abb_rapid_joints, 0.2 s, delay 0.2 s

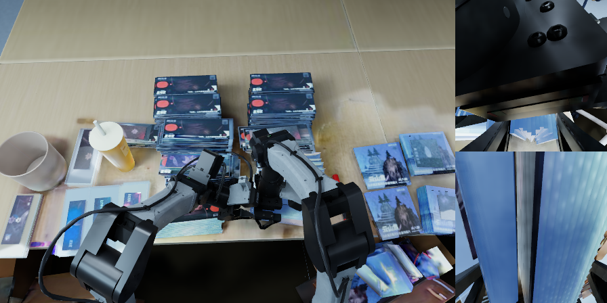R joints 17 115 83 -74 -11 112, 281 -108 56, -32 10 -94, -94 10 33, 98. L joints -29 110 62 -15 53 56, 281 -80 74, -15 -83 -53, -99 17 2, 45. Camera 28 -12 881, 47 0 -88, -3 -100 -1
T_ROB_R: MoveAbsJ [17.1,115.2,83.3,-74.5,-11.2,112.1], vmax, fine, tool0;
T_ROB_R: g_MoveTo 98.2;
T_ROB_L: MoveAbsJ [-29.1,109.6,61.5,-15.2,53.1,56.4], vmax, fine, tool0;
T_ROB_L: g_MoveTo 44.6;

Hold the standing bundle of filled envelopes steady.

T_ROB_R: MoveAbsJ [17.1,116.2,84.4,-74.2,-11.6,112.1], vmax, fine, tool0;
T_ROB_L: MoveAbsJ [-29.1,109.6,61.5,-14.9,53.1,55.8], vmax, fine, tool0;
T_ROB_L: g_MoveTo 26.8;
